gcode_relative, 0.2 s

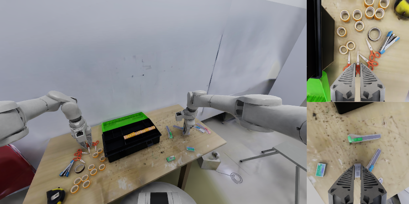R 513 -220 31, 14 0 -99, 99 2 14, 23. L 392 468 35, 5 4 -100, -54 84 1, 16. Base. Camera -120 26 672, 86 0 -50, -1 -100 -1

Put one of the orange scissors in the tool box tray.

T1 G91 G1 X0.3 Y-0.4 Z19.3 A0.0 B0.0 C0.0 S19.2
T2 G91 G1 X1.2 Y1.5 Z33.2 A0.1 B-0.1 C0.2 S12.4
